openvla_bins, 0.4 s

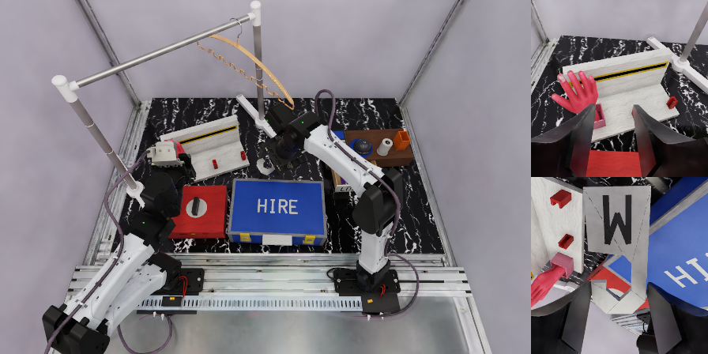R 10 -41 910, -20 26 94, 53 84 -11, 57. L -244 -57 826, -5 -84 55, 100 -6 0, 38. Camera 947, 0 -50 -86

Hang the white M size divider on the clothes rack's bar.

151 122 109 111 120 159 127 172 137 126 144 153 140 111
